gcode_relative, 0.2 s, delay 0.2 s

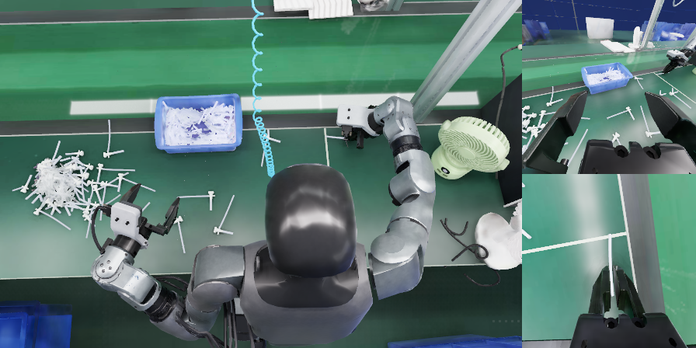R 349 -146 15, 4 44 -90, 99 -15 -3, 4. L 156 280 168, 90 -36 -25, -36 -93 6, 82. Camera -55 74 965, 31 0 -95, 0 -100 0

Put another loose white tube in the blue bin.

T1 G91 G1 X0.1 Y-0.7 Z1.9 A-0.1 B0.1 C0.2 S0.0
